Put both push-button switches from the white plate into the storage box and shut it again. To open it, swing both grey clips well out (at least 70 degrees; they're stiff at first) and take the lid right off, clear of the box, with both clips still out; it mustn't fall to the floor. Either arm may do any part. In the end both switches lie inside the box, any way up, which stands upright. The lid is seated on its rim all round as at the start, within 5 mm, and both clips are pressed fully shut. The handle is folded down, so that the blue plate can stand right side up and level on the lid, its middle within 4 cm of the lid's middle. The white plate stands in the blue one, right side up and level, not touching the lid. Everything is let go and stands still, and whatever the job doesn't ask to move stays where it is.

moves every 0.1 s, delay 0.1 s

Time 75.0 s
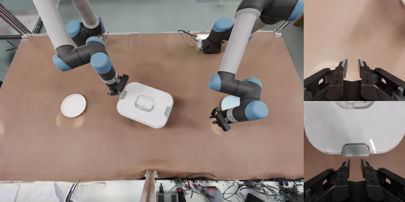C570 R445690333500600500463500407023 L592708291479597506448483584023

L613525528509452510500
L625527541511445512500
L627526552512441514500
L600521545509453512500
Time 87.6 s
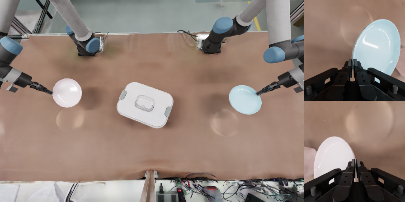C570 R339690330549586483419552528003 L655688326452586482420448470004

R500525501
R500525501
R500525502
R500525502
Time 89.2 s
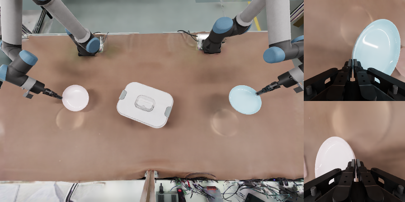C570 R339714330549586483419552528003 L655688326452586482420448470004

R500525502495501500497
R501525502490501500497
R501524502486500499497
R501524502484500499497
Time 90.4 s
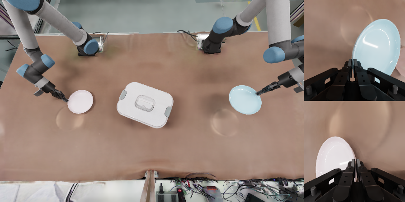C570 R339729331550576458420559511003 L655688326452586482420448470004

R500508501
R500505501499501500520
R500503501500501500520
R500502502500501500520
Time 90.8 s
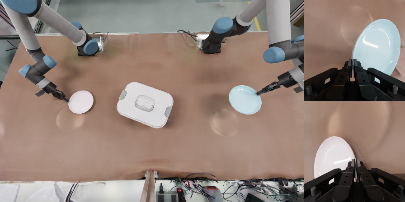C570 R339731331550575456420559510003 L655688326452586482420448470004

R501501502500500500520
R499497505506500500514
R497494508513500500500
R496492510516500500500
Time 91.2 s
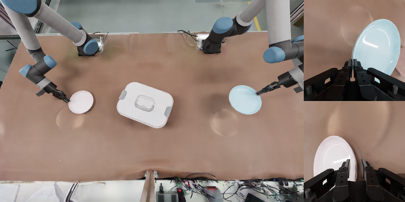C570 R339731331550576457420559511022 L655688326452586482420448470004

R496491511517500501500
R497491511516500501500
R498492509514500501500
R499493509512500501500
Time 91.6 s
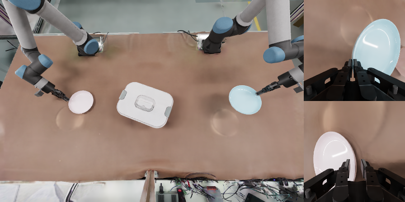C570 R338730334550581468420557519023 L655688326452586482420448470004

R499493507511500501500
R500494507510500501500
R500494506509500501500
R500495505508500501500
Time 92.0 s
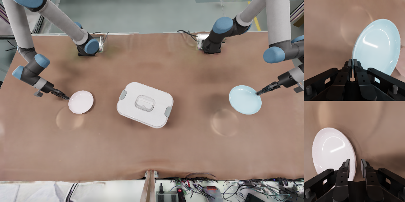C570 R338729336549584476420554525023 L655688326452586482420448470004

R500495505507500501500
R500495504506500501500
R500495503504500501500
R500496503
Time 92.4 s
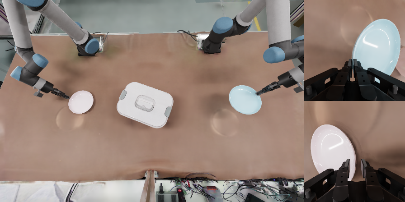C570 R338729338549585481420553528023 L655688326452586482420448470004

R500496502
R499496502
R500496503
R500496503
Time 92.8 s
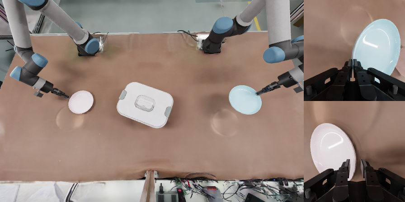C570 R338728338549586482420552529023 L655688326452586482420448470004

R500497504
R500497504
R500497504
R501497504
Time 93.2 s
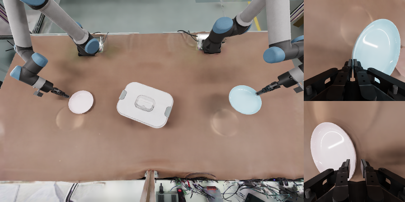C570 R338728339549586482420552529023 L655688326452586482420448470004

R501497504
R500498503
R500498502
R500498501
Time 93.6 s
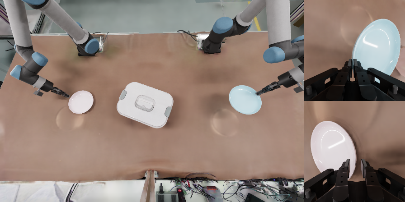C570 R338728340549586482420552529023 L655688326452586482420448470004

R500498501
hold
hold
hold
hold
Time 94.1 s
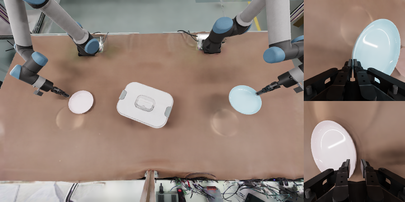C570 R338727340548586482419552529023 L655688326452586482420448470004

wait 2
L495500496500501500497
L479499485500504500497
L453498469500507500497
L421498451500511500497
L385498438500515500497
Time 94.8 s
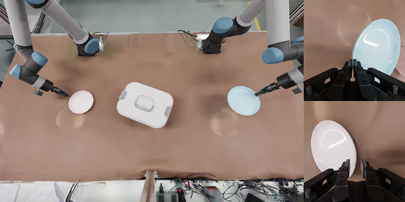C570 R338727340548586482419551529023 L650688323451586483419448472004

L401499448500513500497
L373500445500516500497
L402501461500512500497
L370502460499515500497
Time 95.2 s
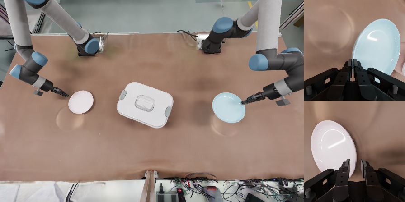C570 R338727340548586482419551529023 L625687309450586489416448482004

L398502472500511500497
L361503473499515500497
L391503482500512500497
L355504487500515501497
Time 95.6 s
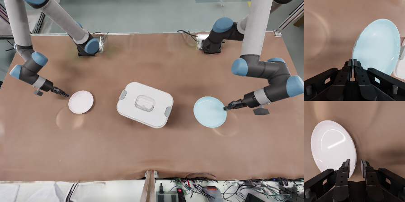C570 R338727340548586482419551529023 L597687301449586494415448491004

L387504493500512501497
L355504501500514501497
L388504504500511501497
L361505514500513501497
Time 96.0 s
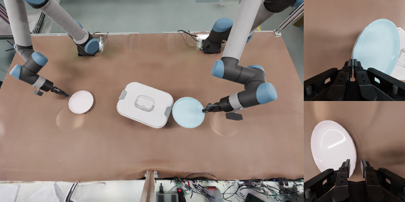C570 R338727340548586482419551529023 L566687299448585499415448501004

L394505514500510501497
L375506524500512501497
L369507533500513501497
L395506528500510501497
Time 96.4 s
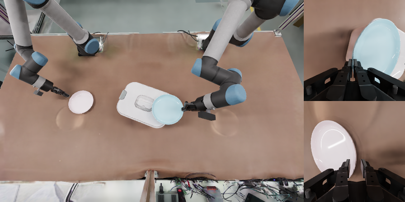C570 R338727340548586482419551529023 L537687303447585504416447509004

L402506531500510501497
L425506526500507501497
L448505518500505500497
L467505511500503500497
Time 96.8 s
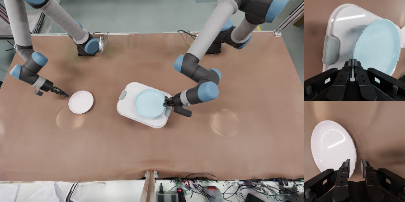C570 R338727340548586482419551529023 L513688310447584509417446516004

L482504506
L491504502
L495504501
L497504500
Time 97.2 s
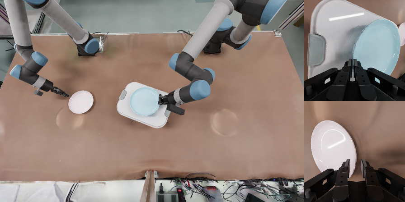C570 R338727340548586482419552529023 L507688312447584510418446518004

L498503500
L499502499
hold
hold
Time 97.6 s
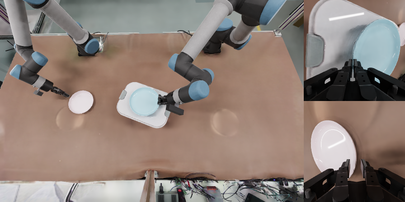C570 R338727340548586482419552529023 L507689312447584510418446518004

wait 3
R502504498 L501503500
R504508497501499500500 L502506500
R506512496 L502510500
R508515495 L502513501
R508516495 L502514501
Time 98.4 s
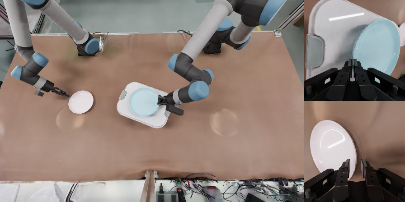C570 R339729340549586483419552529023 L507690312447584510418446518004

R509517494 L502514501
R508515496 L502511501501500500515
R508514497 L502508501501500500515
R506510498 L501505501501500500515
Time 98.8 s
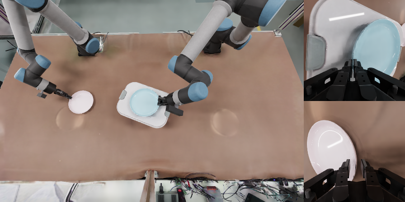C570 R341732338548586483419551529023 L507692312447584510418446518004

R504507499 L501503501500500500515
R503504500500500500477 L504498500
R502502500500500500477 L507493499
R502501501500500500477 L510487499500500500516
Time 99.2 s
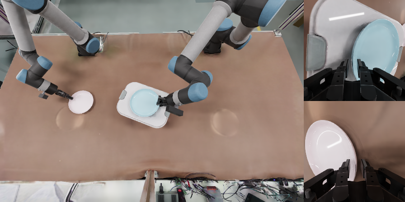C570 R342734338548586483419551529023 L507693312447584510418446518018

L512482498500501500516
R501500501500500500486 L513478498500501500516
L514476497500500500516
L514475496
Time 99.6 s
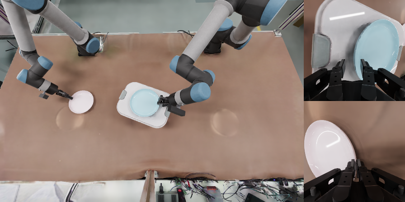C570 R342734338548586483419551529004 L510691312448585510417447518033

L514475496
R500494500 L514475495
R500488500 L515475495
R500483500 L515475494
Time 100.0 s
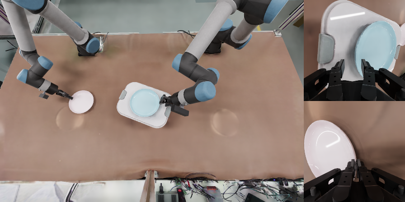C570 R342734338548586483419551529004 L513687311448585510417447518034

R500479499 L515475494
R499476498 L515475494
R499475498 L515475493
R499474498 L516476493
